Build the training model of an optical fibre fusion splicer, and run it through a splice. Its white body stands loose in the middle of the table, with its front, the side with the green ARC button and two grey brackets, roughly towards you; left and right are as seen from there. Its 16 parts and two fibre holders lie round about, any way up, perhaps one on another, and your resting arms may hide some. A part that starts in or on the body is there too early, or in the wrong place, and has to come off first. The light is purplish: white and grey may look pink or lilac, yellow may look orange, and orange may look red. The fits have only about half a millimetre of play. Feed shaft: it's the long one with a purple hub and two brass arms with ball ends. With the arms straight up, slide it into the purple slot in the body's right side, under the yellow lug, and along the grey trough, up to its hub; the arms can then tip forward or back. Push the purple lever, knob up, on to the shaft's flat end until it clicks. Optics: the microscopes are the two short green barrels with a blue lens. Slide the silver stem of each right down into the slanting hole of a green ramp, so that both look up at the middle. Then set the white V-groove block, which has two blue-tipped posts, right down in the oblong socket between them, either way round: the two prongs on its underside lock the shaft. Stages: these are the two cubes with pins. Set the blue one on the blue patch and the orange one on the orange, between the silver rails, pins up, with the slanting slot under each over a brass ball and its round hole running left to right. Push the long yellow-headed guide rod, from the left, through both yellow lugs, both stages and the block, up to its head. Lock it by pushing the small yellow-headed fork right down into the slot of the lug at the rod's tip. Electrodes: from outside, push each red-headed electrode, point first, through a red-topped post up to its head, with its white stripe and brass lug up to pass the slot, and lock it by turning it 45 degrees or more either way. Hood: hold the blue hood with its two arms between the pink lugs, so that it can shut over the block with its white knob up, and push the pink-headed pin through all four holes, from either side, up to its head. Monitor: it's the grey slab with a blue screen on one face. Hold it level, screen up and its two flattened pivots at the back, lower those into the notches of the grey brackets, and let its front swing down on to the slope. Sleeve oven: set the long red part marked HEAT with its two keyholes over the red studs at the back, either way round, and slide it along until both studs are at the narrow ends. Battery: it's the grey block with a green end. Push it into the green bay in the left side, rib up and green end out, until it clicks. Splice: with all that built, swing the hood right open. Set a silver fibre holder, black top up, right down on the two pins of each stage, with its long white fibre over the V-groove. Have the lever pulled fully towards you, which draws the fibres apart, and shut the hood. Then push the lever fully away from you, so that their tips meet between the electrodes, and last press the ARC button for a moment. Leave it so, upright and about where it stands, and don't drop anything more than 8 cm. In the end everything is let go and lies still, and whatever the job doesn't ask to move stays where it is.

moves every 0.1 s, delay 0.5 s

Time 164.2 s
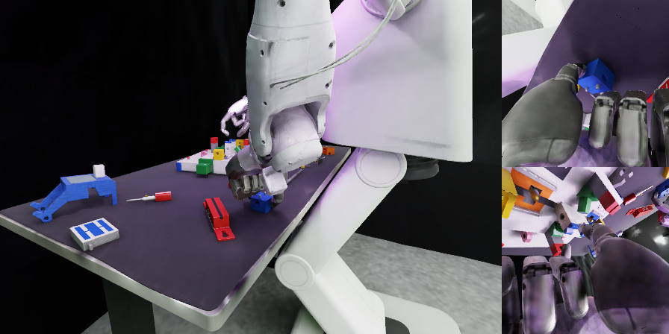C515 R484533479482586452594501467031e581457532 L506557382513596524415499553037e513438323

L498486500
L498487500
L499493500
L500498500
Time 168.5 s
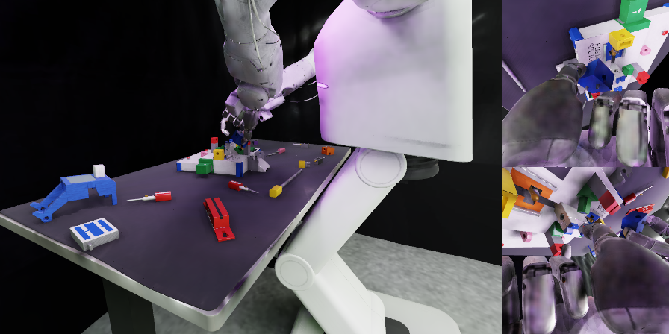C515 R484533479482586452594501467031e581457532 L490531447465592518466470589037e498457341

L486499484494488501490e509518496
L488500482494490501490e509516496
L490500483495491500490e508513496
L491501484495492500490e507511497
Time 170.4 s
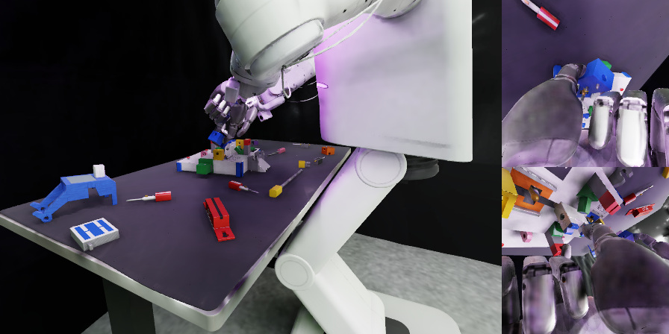C515 R484533479482586452594501467031e581457532 L477529435463591484433485572037e507480340

L500513521516484482490e536540524
L500518512514483481490e538535521
L500520504511483483490e536527517
L500520498508487487490e529519512
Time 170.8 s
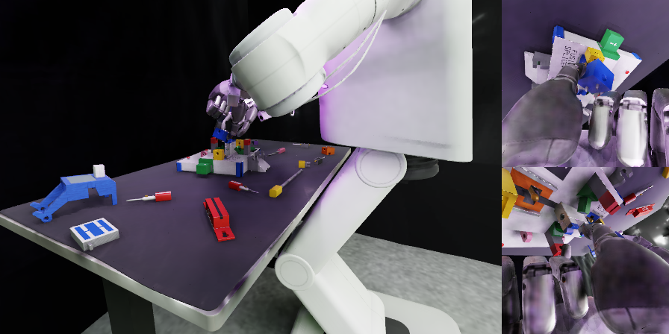C515 R484533479482586452594501467031e581457532 L477529451478598502421481558037e514494349

L500513498505492492490e518510507
L501505500502497497490e506504503
hold
hold
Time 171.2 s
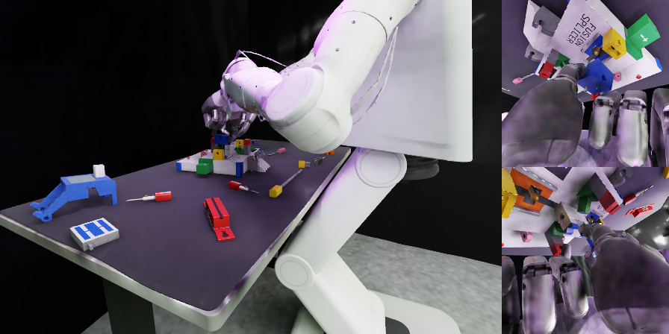C515 R484533479482586452594501467031e581457532 L477536456501598520406494533037e526507358

hold
hold
L500501500
L500503500
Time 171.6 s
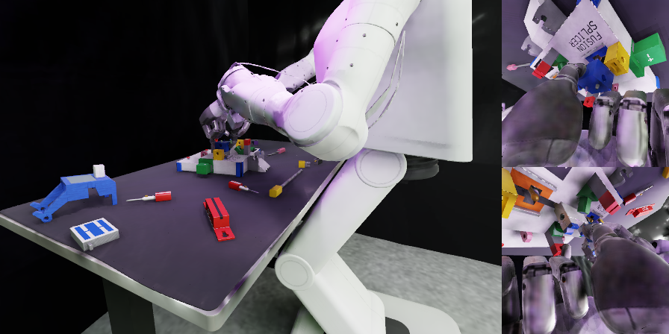C515 R484533479482586452594501467031e581457532 L477539456506597525404499526037e533511360

L500504499
L500504499
L500504499
L500504499500501501490
L499502499
hold
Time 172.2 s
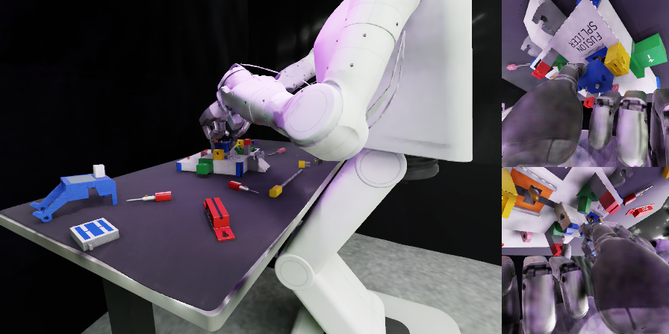C515 R484533479482586452594501467031e581457532 L477540456506597525404499526037e533511360

hold
hold
hold
hold
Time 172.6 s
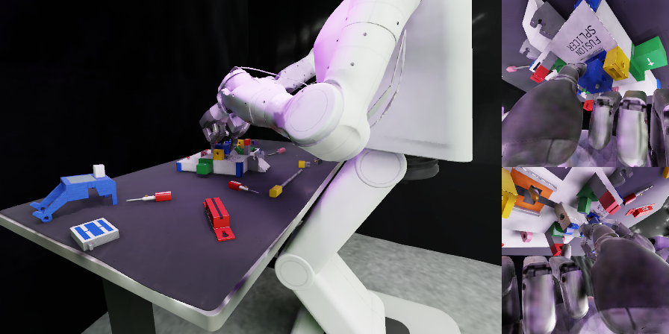C515 R484533479482586452594501467031e581457532 L477541455506597525404499527037e533511359

L499501500
L499502500
L500503500
L500504500
L500504500
L500504500
L500504500
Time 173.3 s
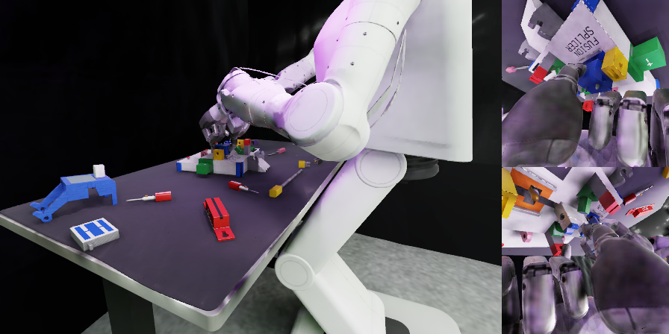C515 R484533479482586452594501467031e581457532 L477542455506597525404499527037e533511359

L500504500
L500504500
L500504500
L500502500
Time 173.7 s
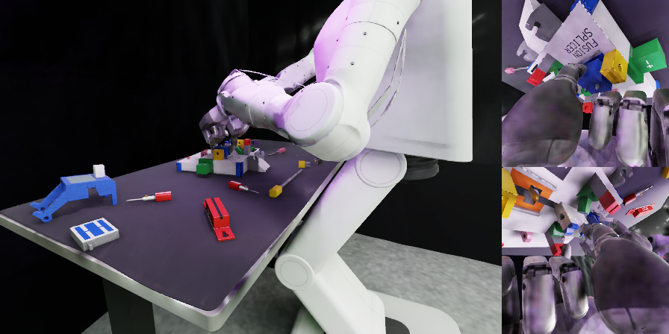C515 R484533479482586452594501467031e581457532 L477543455506597525404499527037e533511359

hold
hold
hold
L500501499500499500520
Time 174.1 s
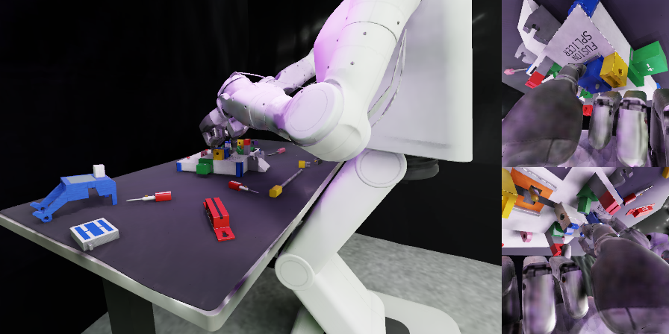C515 R484533479482586452594501467031e581457532 L477544455506597525404499527037e533511358

L500501499500499500520
L500501500500500500513
hold
hold
hold
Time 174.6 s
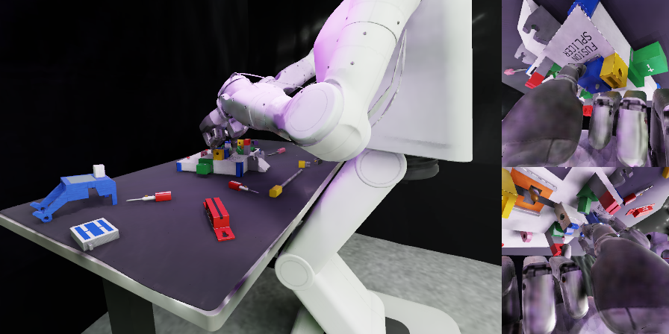C515 R484533479482586452594501467031e581457532 L477545455506597525404499527041e533511358

hold
L499494499
L499489498
L500487498
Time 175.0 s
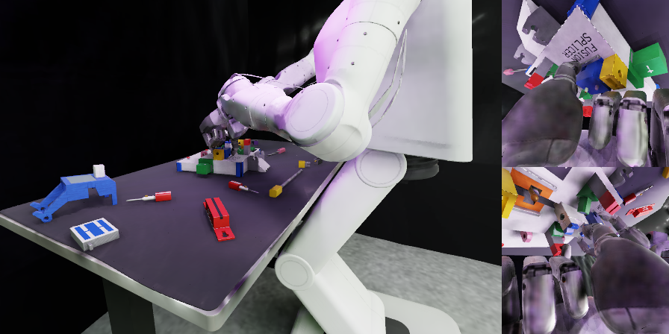C515 R484533479482586452594501467031e581457532 L477545455506597525404499527052e533511358

L500487498
L499487498
L499490499
L500495500
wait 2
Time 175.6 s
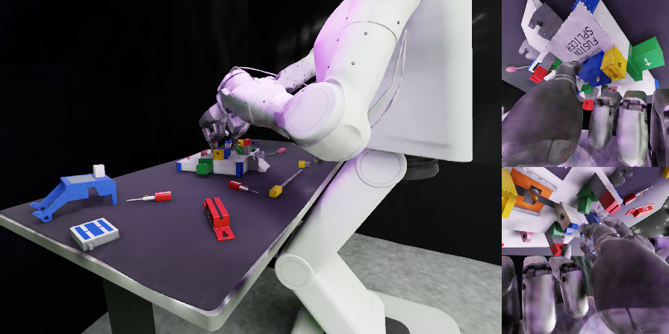C515 R484533479482586452594501467031e581457532 L477540455506597525404498527052e533511358

hold
R502499499e499496500
R506494497501498499500e498487501
R510489496503496499500e497475501
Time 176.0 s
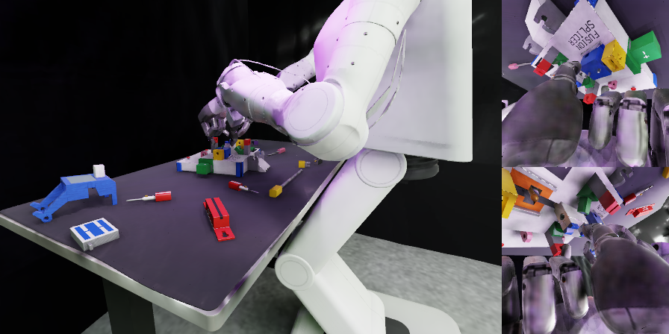C515 R484533479482586452594501467031e581456532 L476537454505597525404498527052e532511359

R516486498504495498500e497464500
R522484503504495497500e499456499
R525483511505498496500e504452498
R528483519506501496500e508449496
R529483526505503496500e512451493
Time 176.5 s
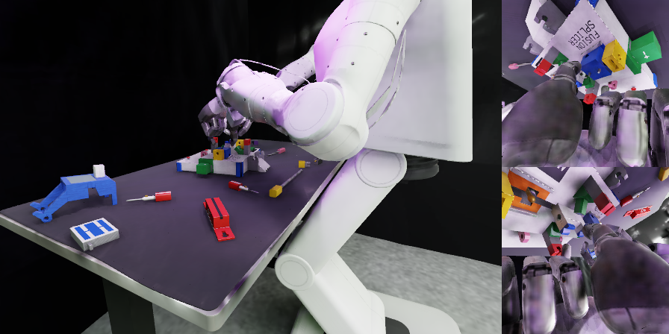C515 R487531478485587453595501470031e581450532 L477537454506597525404499527052e532511359

R527484528505504496500e514456492
R524485527504506497500e515463492
R518488522503506498500e513473493
R511492514502503499500e508484495
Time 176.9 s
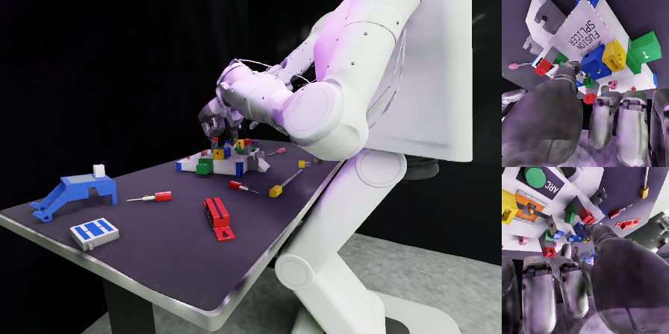C515 R498525482492591459596497473031e582432531 L477537454506597525404499527052e532511359

R503496504e503494498
hold
hold
hold
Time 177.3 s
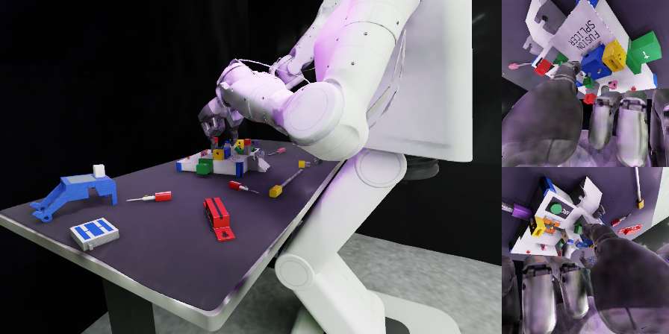C515 R509519493493593465593493465031e587417529 L477537454506597525404499527052e532511359

hold
R504504504500502500500e502501501
R514513515501506498500e504502503
R528525528503511496500e507503504
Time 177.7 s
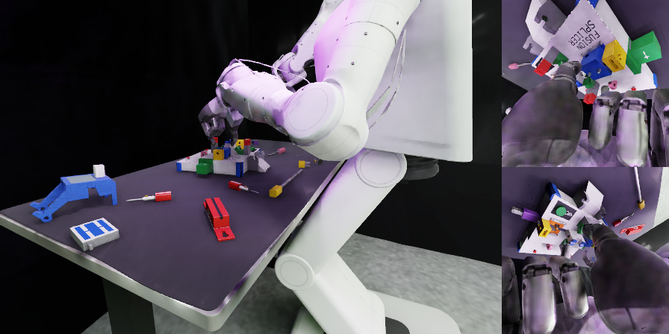C515 R509518494493594466593494464031e589414528 L477537454506597525404499527052e532511359

R542533538504516495500e510504506
R556538544504519493500e512505507
R569538545505522492500e514505507
R578535542505523492500e515506508
R583530536505523491500e516506507
R584524529505523491500e515506507
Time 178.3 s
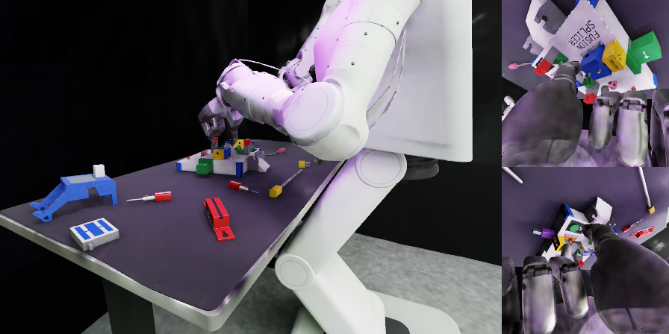C515 R521528506493595470586490450031e591415530 L477537454506597525404499527052e532511359

R579517522505521491500e514505505
R568510514504518492500e512504504
R553505508503513494500e509503503
R531502503502508497500e505502502
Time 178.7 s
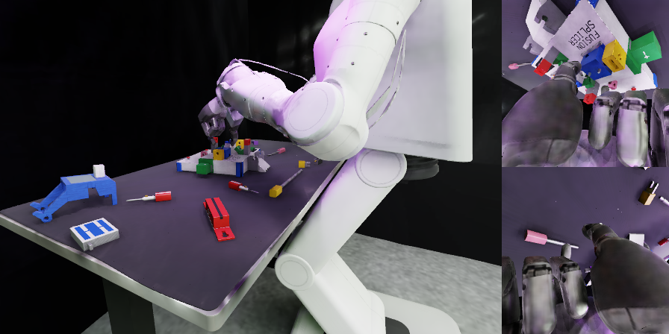C515 R554544525497598479562485423031e597417533 L477537454506597525404499527052e532511359

R510501501501503499500e502501501
hold
hold
hold
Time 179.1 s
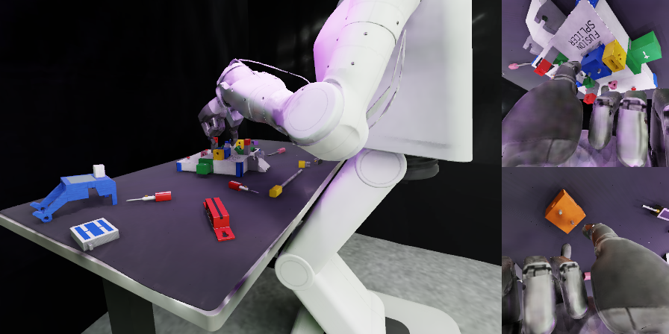C515 R584549532505599485537485408031e602419534 L477537454506597525404499527052e532511359

hold
R499503499500500500520
R499506499500500500520
R500506499500500501510
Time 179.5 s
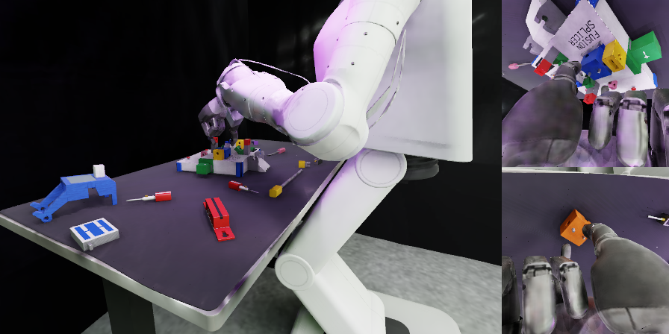C515 R587549532505599486535485407031e603419535 L477537454506597525404499527052e532511359

R500506499
R499505499
R499505499
R500504499
R500503499
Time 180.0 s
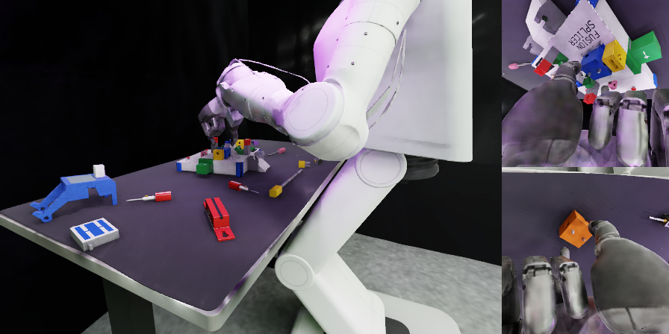C515 R587551532504599486535486407049e602421536 L477537454506597525404499527052e532511359

R500503500
R500503500
R500503500
R500503500
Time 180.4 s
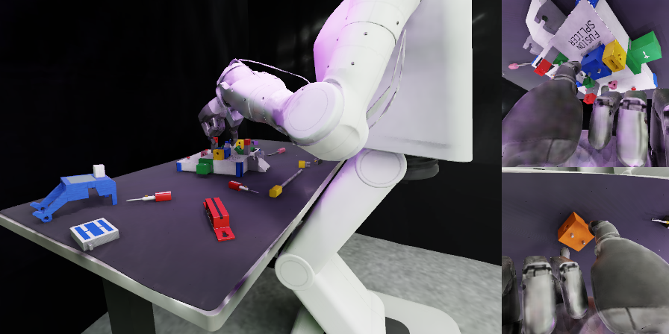C515 R587553531504599486535486407049e602424536 L477537454506597525404499527052e532511359

R500503499
R500503499
R500503500
hold
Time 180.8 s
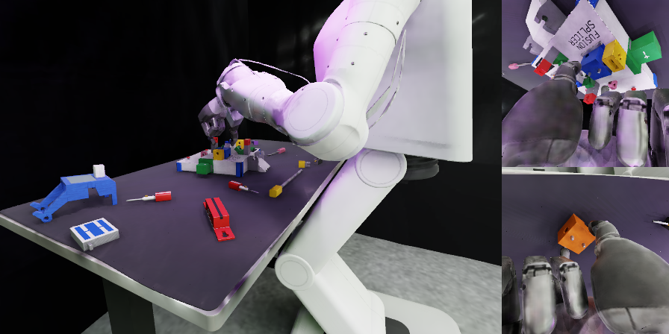C515 R587555531504599486535486407050e602425537 L477537454506597525404499527052e532511359

R500502500
R500503500
R500503499
R500502499
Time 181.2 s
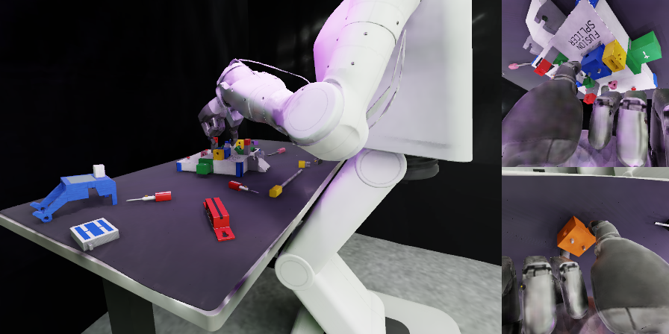C515 R587556531504599486535486407050e602426537 L477537454506597525404499527052e532511359

hold
hold
hold
hold
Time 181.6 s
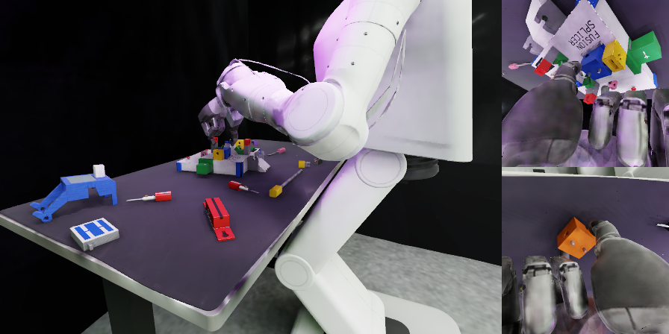C515 R587557531504599486535486407050e602427537 L477537454506597525404499527052e532511359

R500500501500499500476
R500500500500499500476
R500500500500500500491
R500500500500500500491
R500500500500500500491
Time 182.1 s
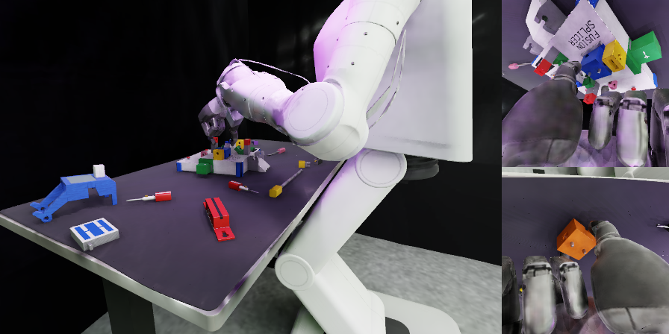C515 R587557531504599486535486407050e601428538 L477537454506597525404499527052e532511359

R500494500
R500488500
R499492500
R499492500
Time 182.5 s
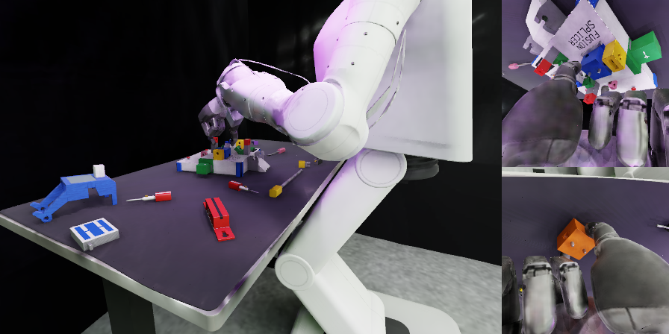C515 R587557531504599486535486408039e601427537 L477537454506597525404499527052e532511359

R500488500
R500486501
R500487500
R499493500
hold
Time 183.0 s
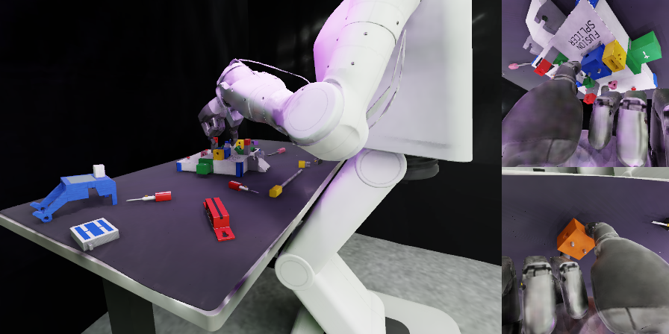C515 R587553531504599486535486407039e602423536 L477537454506597525404499527052e532511359

hold
hold
L504496510508501498500e505502500
L512483529525502493500e517507502
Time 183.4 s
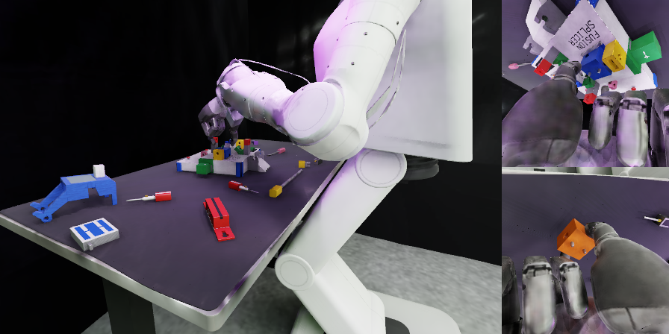C515 R587549531504599486535486407039e602419535 L477537454506597525404499527052e532511359

L514470536537502492500e525510504
L508472524530501495500e521508503
L503488508512501498500e509503502
L500498501
hold
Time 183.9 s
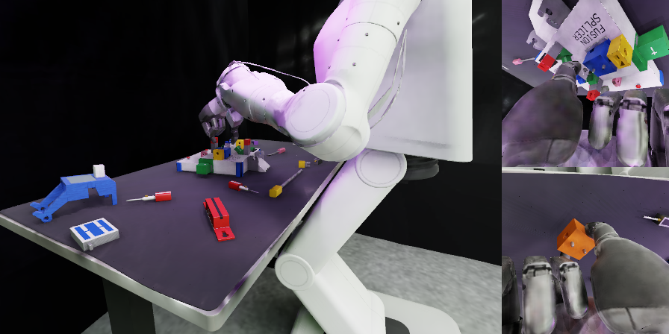C515 R587549531504599486535486408039e602419534 L479533461510590542404498528052e535512359

hold
hold
L501499503503500500500e504501501
L501497507511499500500e512504502
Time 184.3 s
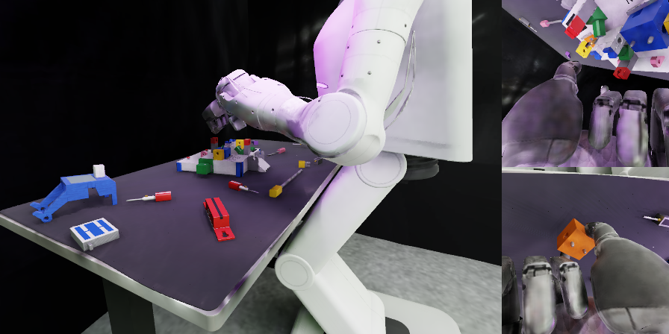C515 R587549531504599486535486408039e602419534 L481526467515576564404495528052e541514360

L502496509518499501500e520506502
L502496506520498503500e524506503
L502496502517498504500e523505502
L502498500511498503500e515503502
L501500500504499501500e506501501
hold
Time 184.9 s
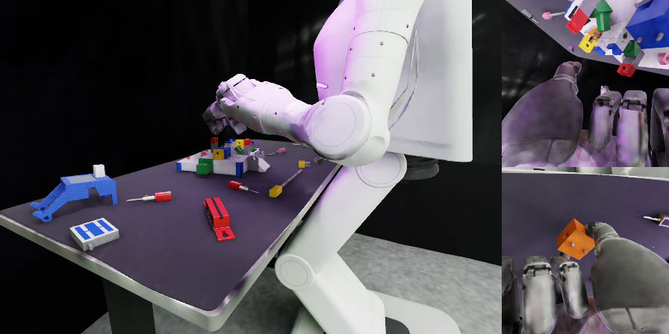C515 R587549531504599486535486408039e602419534 L481525469514565575404490527052e545515361

hold
hold
hold
R494500504500498500490e497499499
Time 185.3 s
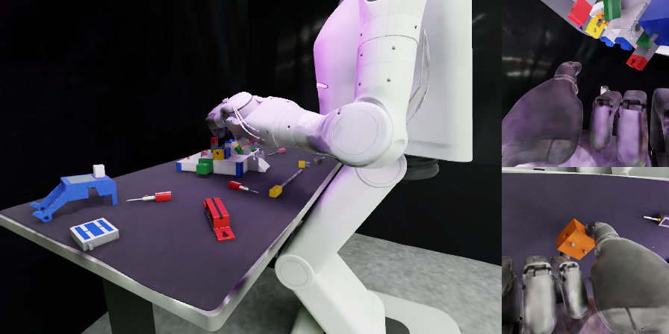C515 R587549531504599486535486408039e602418534 L482524470509552585404482522052e552517361

R477498513502492499490e488496496
R454495521505485499490e476493491
R431491523507480499490e466492486
R411487516507477498490e458492481
R395482500506474498490e453493475
R387478479504473499490e452495470
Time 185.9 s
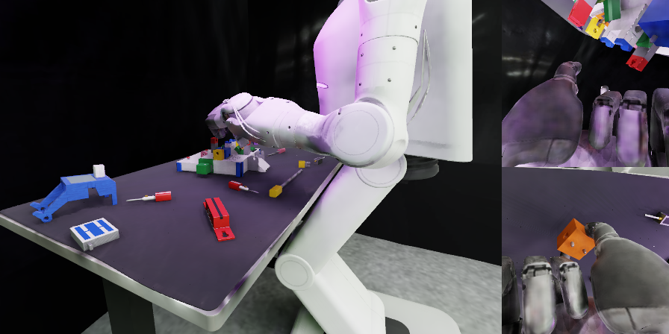C515 R582548534506599488540487409039e599417533 L482524470509552585404482522052e552517361

R387476456502475499490e453498466
R398477436500477498490e457501464
R414478424498479498490e463503465
R436482425496483498490e471503469
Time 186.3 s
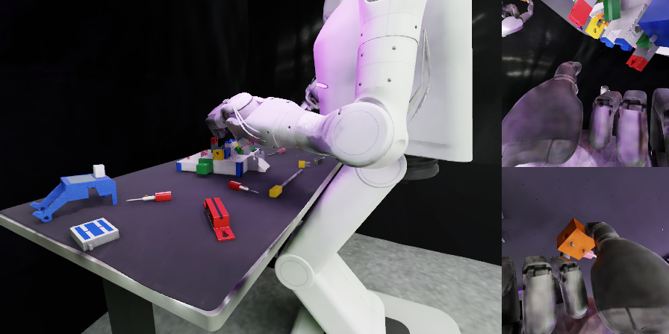C515 R545543539510600500568493427039e584415525 L482524470509552585404482522052e552517361

R457486437496487499490e479503476
R478492461498493499490e489502486
R492497486e496501495
R499500498
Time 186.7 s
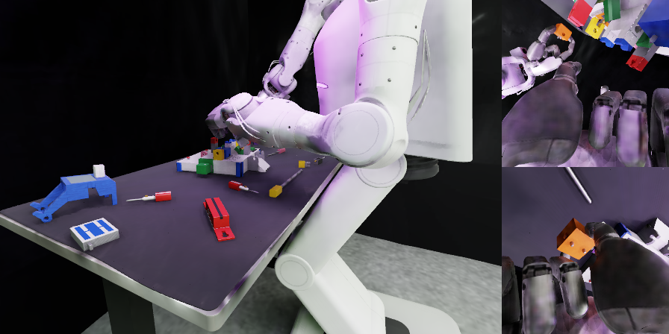C515 R501532514511599504589492454039e567414512 L482524470509552585404482522052e552517361

hold
hold
hold
R499504496499499499490e500506505
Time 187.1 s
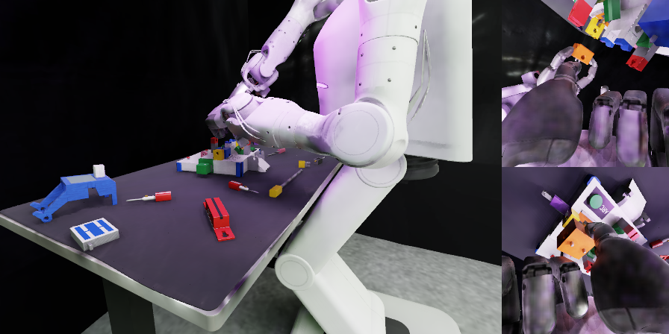C515 R489528496512599502593489466039e560415504 L482524470509552585404482522053e552517361

R498513487497497499490e500519515
R498522483496496499490e502533525
R497524487496498499490e505541528
R497520495497500499490e507539525
R499513501e506526516
R500506502e503510507
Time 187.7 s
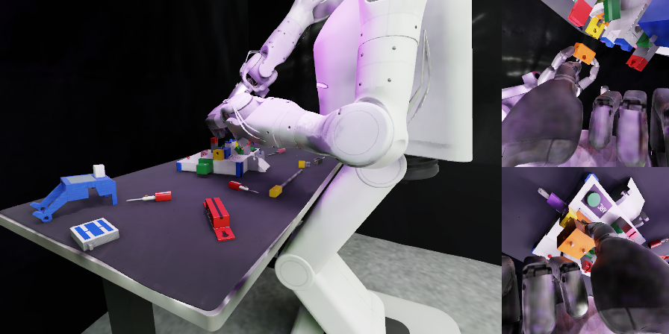C515 R489531493513599500594488468039e560420507 L482524470509552585404482522053e552517361

hold
hold
hold
hold
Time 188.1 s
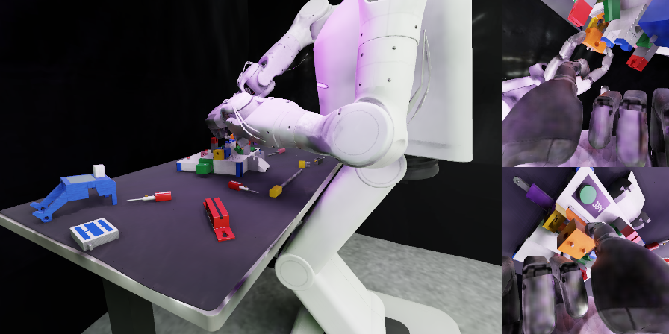C515 R488539490514599496595485471039e561432516 L482524470509552585404482522053e552517361

R500501500
R500502500500501501490
R499503500
R499503500
R500503499
R500503499
R500504500499500500490
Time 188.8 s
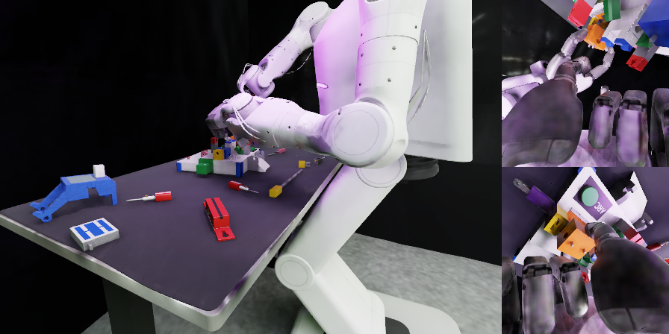C515 R487539490514599496594486470039e562434517 L482524470509552585404482522053e552517361

R499504500
hold
hold
hold
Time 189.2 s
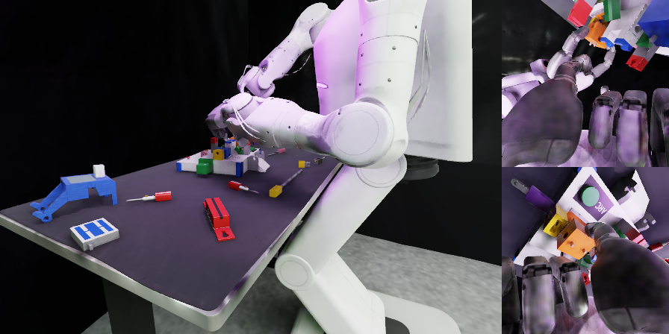C515 R487540490513599496594486470039e562435517 L482524470509552585404482522053e552517361

hold
hold
R500501500
R500502500
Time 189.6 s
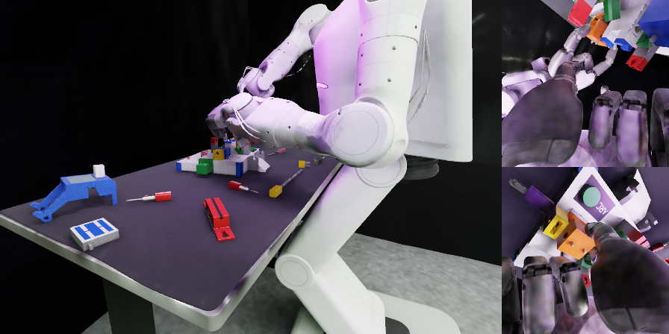C515 R487542490513599495594486470039e561436517 L482524470509552585404482522053e552517361

R501503500
R501503500
R500502500
R500502500
R500503500
R500504500
R500503500
R500502500
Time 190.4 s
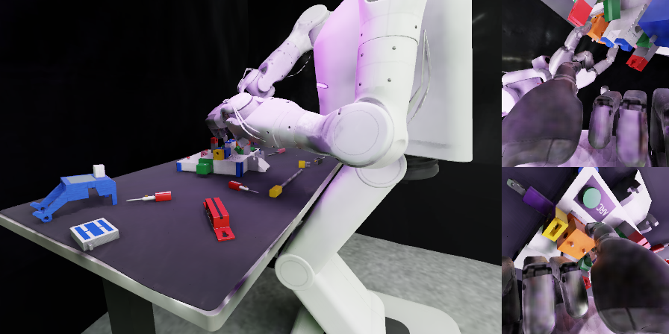C515 R487543490513599495594486470039e561437517 L482524470509552585404482522053e552517361

R500503500
R500503500
R500502500e497498496
Re497497496
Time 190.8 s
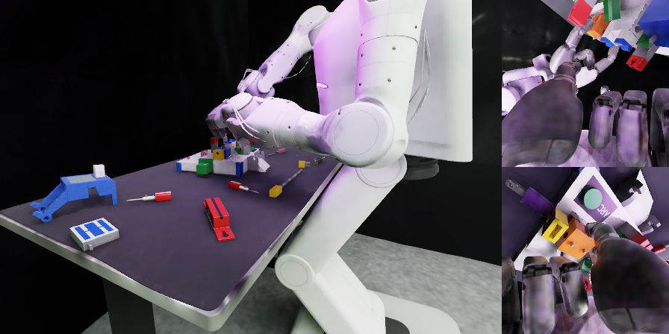C515 R487544490513599495594486470039e561438516 L482524470509552585404482522053e552517361

hold
hold
hold
R500501500500500500518
